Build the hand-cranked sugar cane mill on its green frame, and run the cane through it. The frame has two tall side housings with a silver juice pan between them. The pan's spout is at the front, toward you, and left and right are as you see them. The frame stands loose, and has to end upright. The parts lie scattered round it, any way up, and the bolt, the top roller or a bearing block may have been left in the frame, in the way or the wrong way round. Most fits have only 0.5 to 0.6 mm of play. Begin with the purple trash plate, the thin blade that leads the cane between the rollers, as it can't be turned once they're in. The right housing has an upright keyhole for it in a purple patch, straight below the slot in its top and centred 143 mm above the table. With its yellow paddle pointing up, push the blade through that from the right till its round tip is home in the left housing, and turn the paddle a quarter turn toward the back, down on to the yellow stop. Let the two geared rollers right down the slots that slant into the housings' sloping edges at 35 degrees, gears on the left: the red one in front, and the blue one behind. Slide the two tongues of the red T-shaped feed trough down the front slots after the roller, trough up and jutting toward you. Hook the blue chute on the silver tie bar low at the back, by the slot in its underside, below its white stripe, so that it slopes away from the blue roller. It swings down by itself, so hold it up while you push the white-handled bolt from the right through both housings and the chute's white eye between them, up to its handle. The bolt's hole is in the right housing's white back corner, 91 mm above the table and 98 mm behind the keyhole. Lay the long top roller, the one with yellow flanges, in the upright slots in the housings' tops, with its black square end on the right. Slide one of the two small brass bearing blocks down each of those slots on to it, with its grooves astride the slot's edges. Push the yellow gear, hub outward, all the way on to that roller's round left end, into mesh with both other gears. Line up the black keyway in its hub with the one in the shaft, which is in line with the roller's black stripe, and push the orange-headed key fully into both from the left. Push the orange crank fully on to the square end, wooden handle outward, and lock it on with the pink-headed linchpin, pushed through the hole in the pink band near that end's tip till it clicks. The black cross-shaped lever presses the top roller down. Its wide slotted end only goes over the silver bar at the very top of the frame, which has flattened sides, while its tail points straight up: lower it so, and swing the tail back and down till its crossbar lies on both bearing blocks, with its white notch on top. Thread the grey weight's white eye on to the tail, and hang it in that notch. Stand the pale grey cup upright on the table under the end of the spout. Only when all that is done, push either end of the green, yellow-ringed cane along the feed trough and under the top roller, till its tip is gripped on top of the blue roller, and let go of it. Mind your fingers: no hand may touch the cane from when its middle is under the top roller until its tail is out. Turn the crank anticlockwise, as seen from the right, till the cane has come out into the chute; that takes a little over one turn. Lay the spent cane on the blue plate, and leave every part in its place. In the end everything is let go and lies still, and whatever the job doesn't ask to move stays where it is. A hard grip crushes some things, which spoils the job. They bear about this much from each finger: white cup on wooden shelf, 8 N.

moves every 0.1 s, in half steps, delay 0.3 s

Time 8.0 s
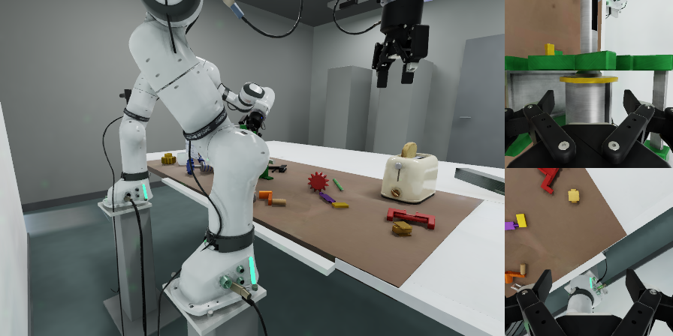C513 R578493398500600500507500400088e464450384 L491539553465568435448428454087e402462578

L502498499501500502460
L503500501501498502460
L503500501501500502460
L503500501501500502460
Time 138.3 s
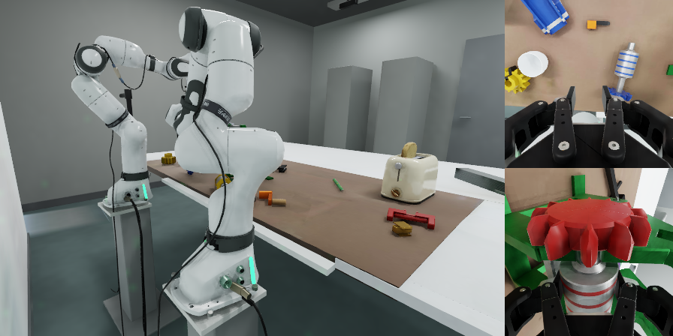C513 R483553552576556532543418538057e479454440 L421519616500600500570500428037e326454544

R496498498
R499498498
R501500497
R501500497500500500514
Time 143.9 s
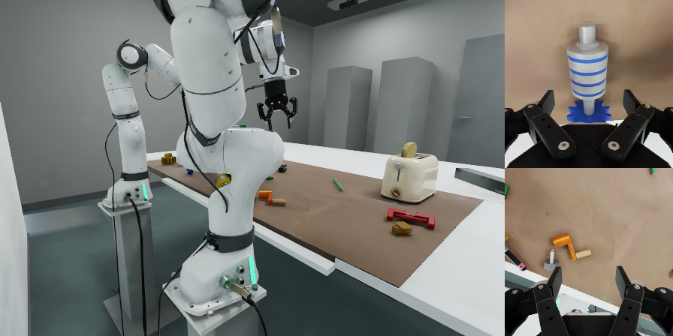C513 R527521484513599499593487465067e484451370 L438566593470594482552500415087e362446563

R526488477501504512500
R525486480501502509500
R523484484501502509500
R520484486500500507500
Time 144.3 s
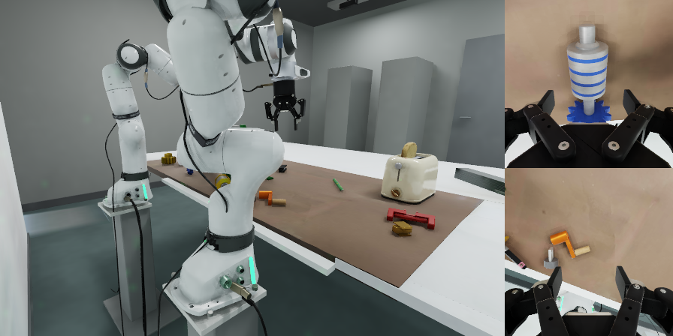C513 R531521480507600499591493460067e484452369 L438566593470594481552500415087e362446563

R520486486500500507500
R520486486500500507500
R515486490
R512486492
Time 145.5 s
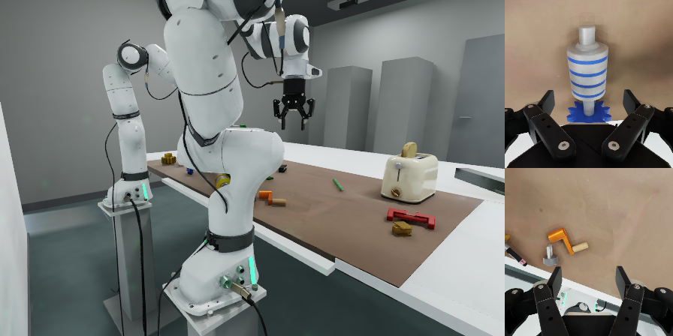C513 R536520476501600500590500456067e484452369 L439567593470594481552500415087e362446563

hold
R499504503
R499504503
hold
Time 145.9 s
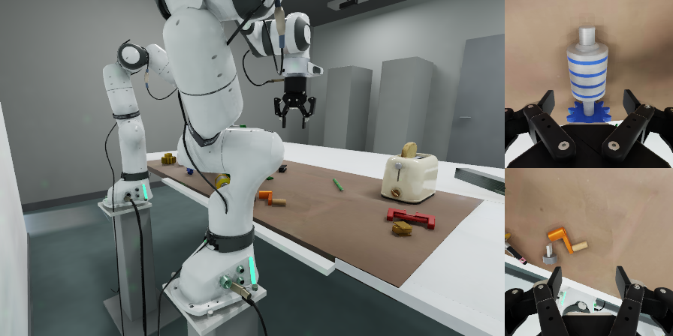C513 R537519476500600500590500457067e484452369 L439567593470594481552500415087e362446563

hold
hold
hold
hold
hold
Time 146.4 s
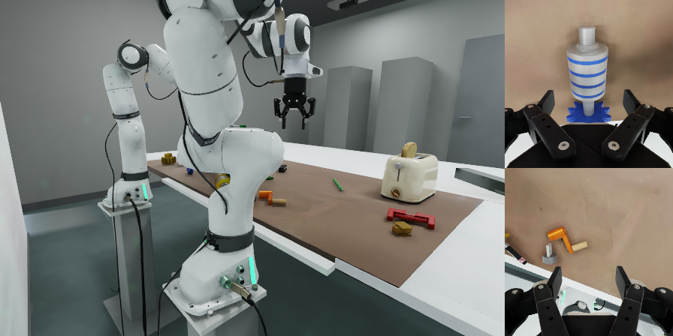C513 R537520476500600499590500457067e484452369 L439567593470594481553500415087e362446563

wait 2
L491522497
L484540491
L484542491
L482548491
L483546490
L484542491
L487534492
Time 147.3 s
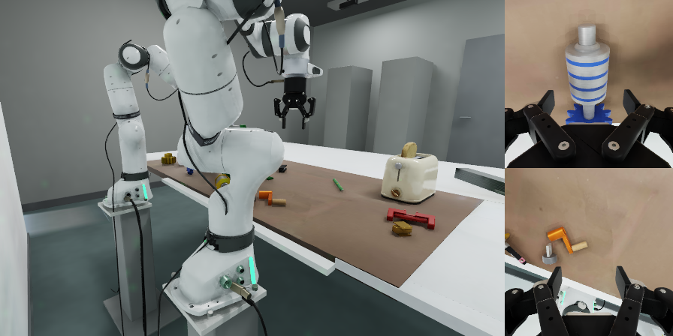C513 R537520476500600499590499457067e484452370 L437570593469593481552500415087e363446564

L490530492
L491526494
L491526494
L490526492
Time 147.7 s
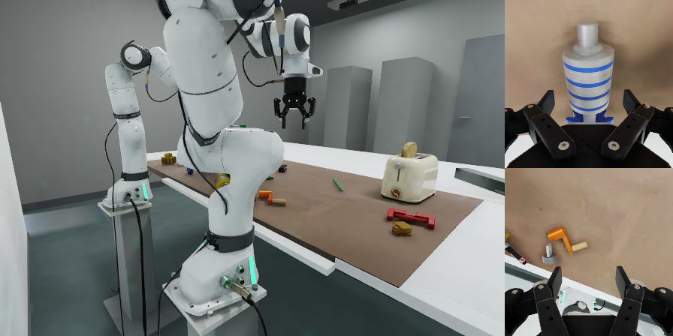C513 R537520476500600499590499457067e484452370 L436575592469593481552501415087e365446564

L492526491
L492524491
L494520492
L495514493
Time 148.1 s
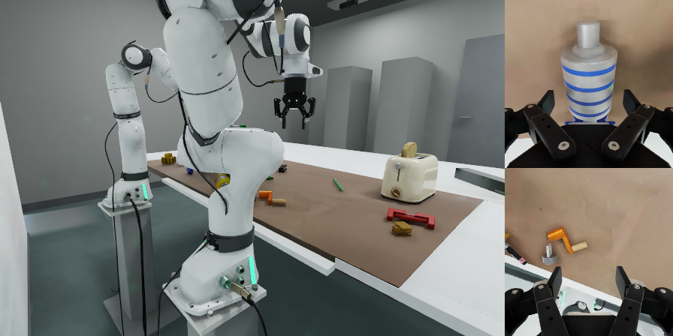C513 R537520476500600500590499457067e484452370 L435578591469593481552501415087e365446565

L497510495
L498508497
L498508497
L498508497
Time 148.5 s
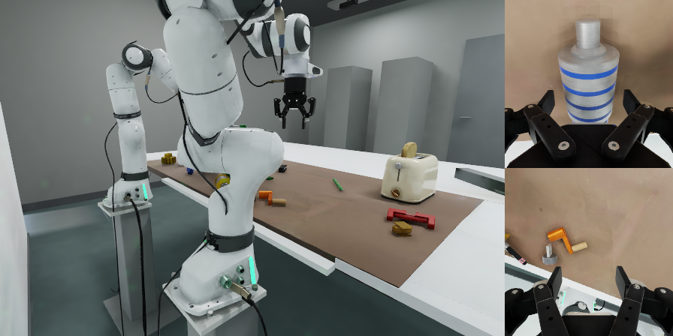C513 R537520477500600500590499457067e484452370 L434580591469593482552501415087e366446565

L497508495
L497504495
hold
hold
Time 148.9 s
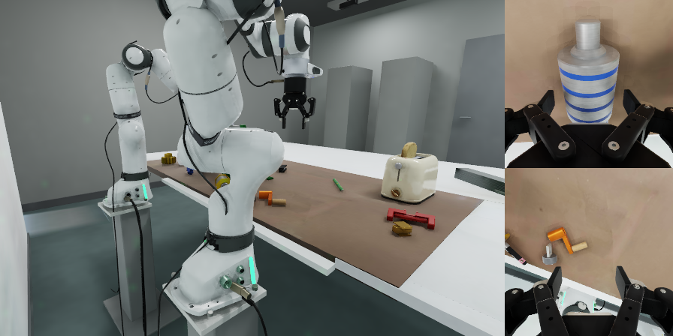C513 R537520477500600500590500457067e484452370 L434580591469593482552501415087e366446565

hold
hold
hold
hold
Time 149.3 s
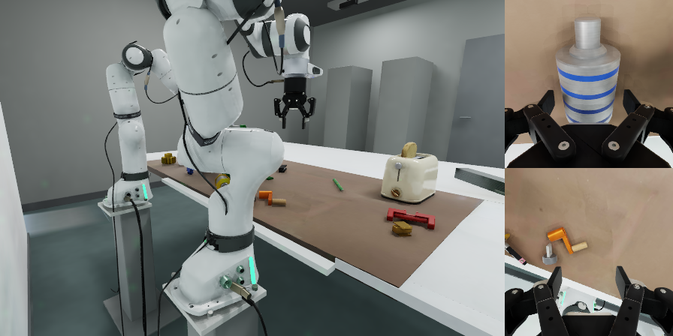C513 R537520477500600500590500457067e484452370 L434581590470593481553500415087e366446565

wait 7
L497500499500500500460
L497500499498500501460
L497502499499500503460
L497502499499500503460
L497502499501500502460
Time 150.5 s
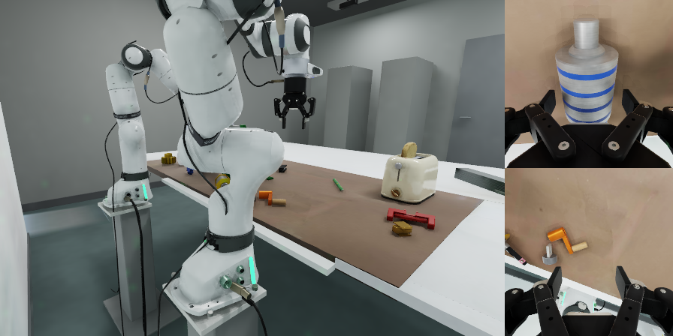C513 R537520477500600500590500457067e484452370 L434581590470594482553500415076e366446565

L497502499501500502460
L497502499501500502460
hold
hold
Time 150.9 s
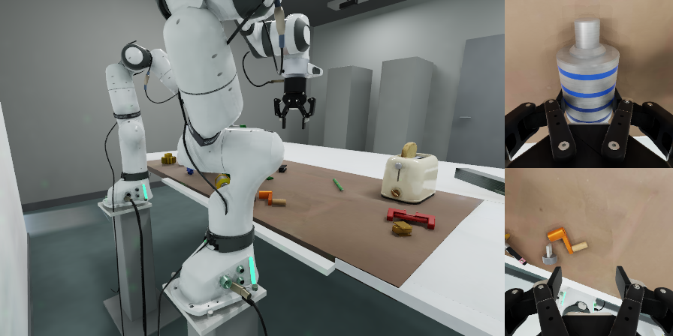C513 R537520476500600500590500457067e484452370 L434581590470594482553500415057e365446565

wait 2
L497484499
L497468499
L497434499
L502402503
L508406509
L513422513504500495490
L513448513504498495490
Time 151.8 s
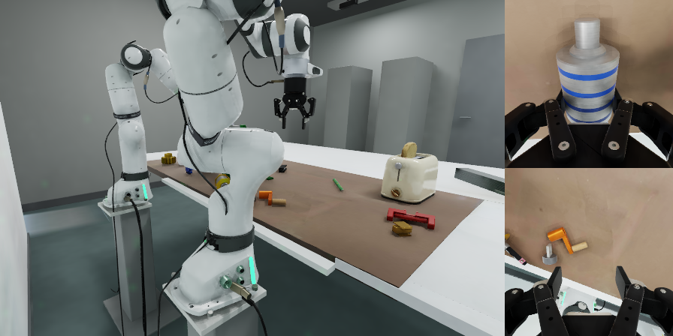C513 R537520477500600500590500457067e484452370 L432579589468593481552500415057e364446564

L511466512
L511474512
L509476513
L509478513
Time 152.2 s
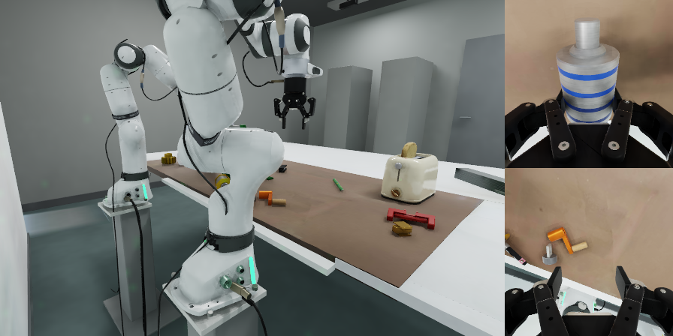C513 R537520477500600500590500457067e484452370 L433571589469593481552500415057e359446562

L508480512
L502486511
L498494508
L496500505
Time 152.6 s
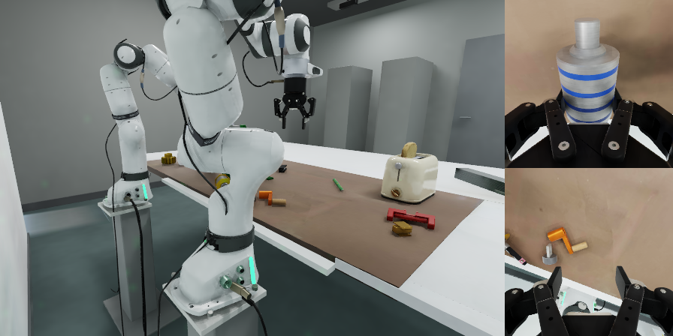C513 R537520477500600500590500457067e484452370 L434569589469593481552500415057e359446562

L496504505
L495504503
L495504503
L497504502
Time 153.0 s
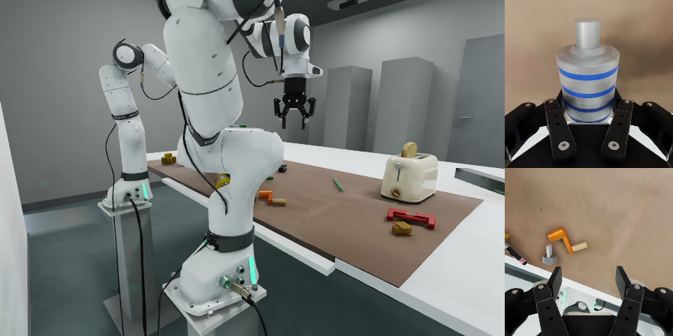C513 R537520477500600500590500457067e484452370 L434568590470594481553500415057e358446561

L498504501
L497504499
L499504498
hold
hold
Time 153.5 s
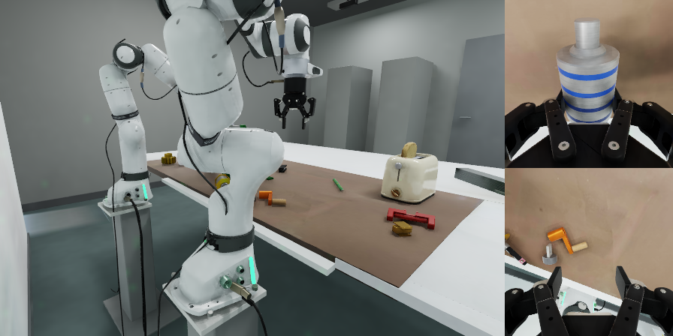C513 R537520477500600500590500457067e484452370 L434568591470593481553500415057e358446561

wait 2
L538476510499514498490
L574450519499528498490
L609428525498542497490
L629418525494550499490
L630432520493552500490
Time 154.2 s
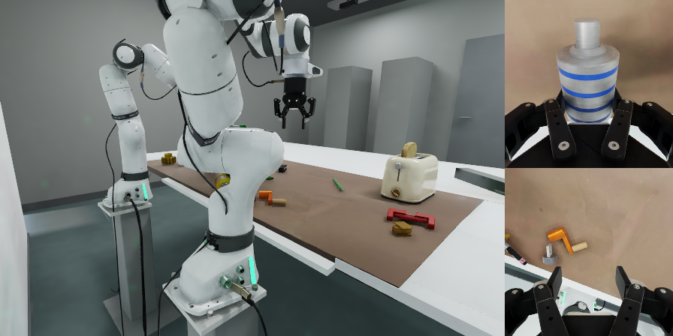C513 R537520476500600500590500457067e484452369 L435567591470594483551501414057e359446562

L622448516491550504490
L604468511491544504490
L599472507492544506490
L600472504491548504490
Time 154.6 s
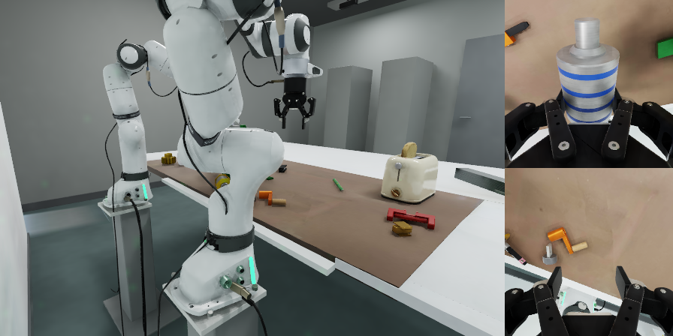C513 R537520476500600500590500457067e484452369 L449554594470595490533500406057e364446563

L586474502491542504490
L593474497491544504490
L597474496491548504490
L581482498492542503490
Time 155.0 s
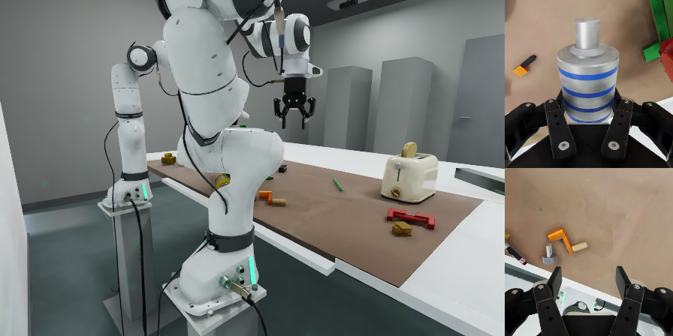C513 R537520476500600500590500457067e484452369 L462548596468595494514498401057e374448566

L588484493491544504490
L593486490491550504490
L601486484489556505490
L606488478489558505490
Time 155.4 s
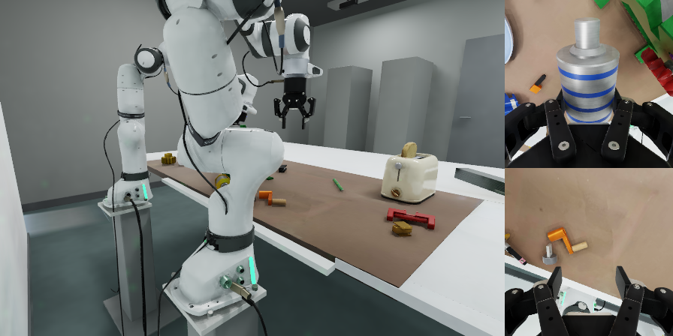C513 R537520476500600500590500457067e484452369 L471544595468595498497497400057e380450568

L607496472489560505490
L604504467489560505490
L599512464486560505490
L593518458486560505490
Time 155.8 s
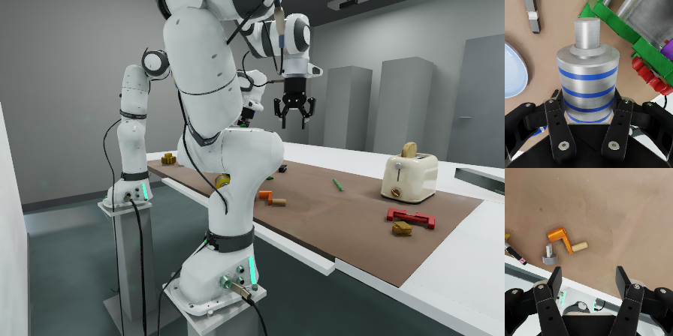C513 R537520476500600500590500457067e484452369 L483540593468595503472494404057e390453569

L583528451487560506490
L574536445487558506490
L556534454489544505490
L537538458492536506490
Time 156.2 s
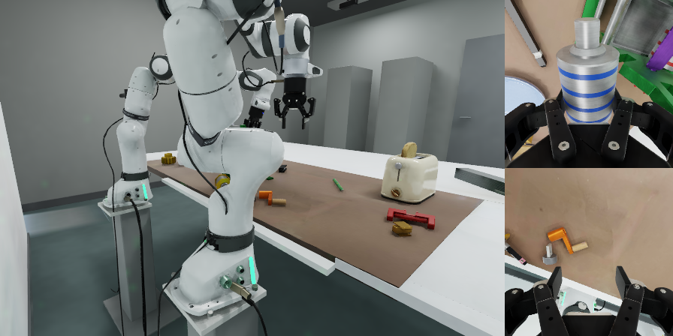C513 R537520476500600500590500457067e484452369 L495539588469595507448490415057e398458570

L523538463493530505490
L515538465492526503490
L514532474494520502490
L509532477496516501490
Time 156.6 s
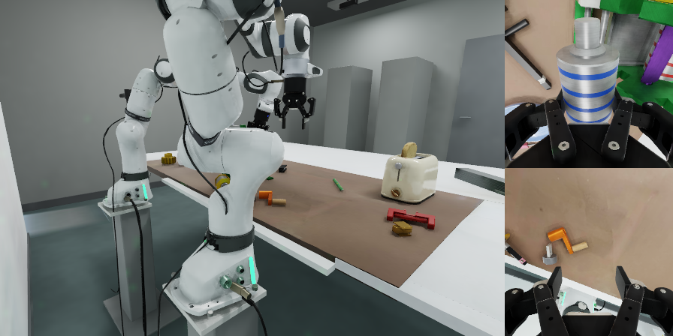C513 R537520476500600500590500457067e484452369 L501543581469595510433486427057e404461569

L504532481496514501490
L499534481496512501490
L496532481497512499490
L495530479497510499490
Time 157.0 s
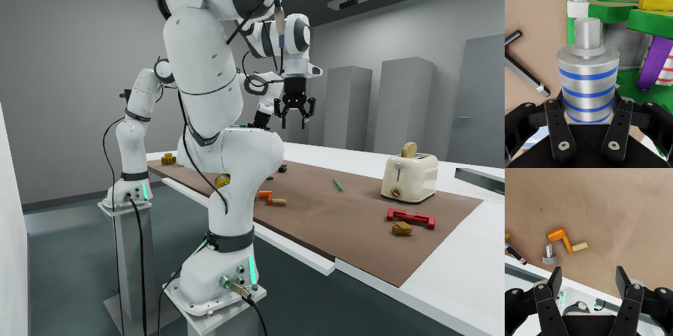C513 R537520476500600500590500457067e484452369 L501545578469594510430484431057e404462568

L492526478497510499490
L491522480497510499490
L493516483497508499490
L495512486497508499490
